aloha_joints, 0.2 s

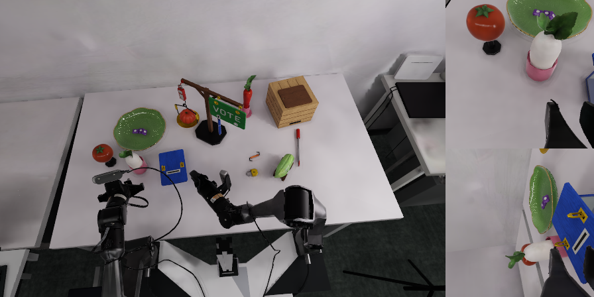R joints 77 106 -48 58 -53 59, 236 100 155, 80 55 -23, -20 -11 -97, 23. L joints 10 35 -32 6 42 -7, 208 342 204, 73 17 -66, 22 -98 -2, 23. Camera -148 1 1034, 49 -1 -87, -7 -100 -3
[0.172, 0.605, -0.551, 0.104, 0.730, -0.128, 0.23, 1.347, 1.842, -0.840, 1.017, -0.934, 1.024, 0.23]

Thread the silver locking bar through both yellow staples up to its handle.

[0.172, 0.605, -0.551, 0.104, 0.730, -0.128, 0.24, 1.277, 1.701, -0.730, 0.961, -0.819, 0.965, 0.23]
